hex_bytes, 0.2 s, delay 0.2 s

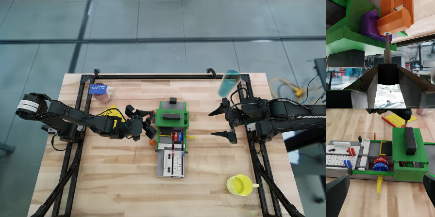R 206 743 268, -85 53 -2, -2 0 100, 81. L -64 804 337, 64 48 60, -70 3 72, 22. Camera 937, -1 91 42, 100 1 0

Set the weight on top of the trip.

80080080080080080000C8227FC819800800800FFF
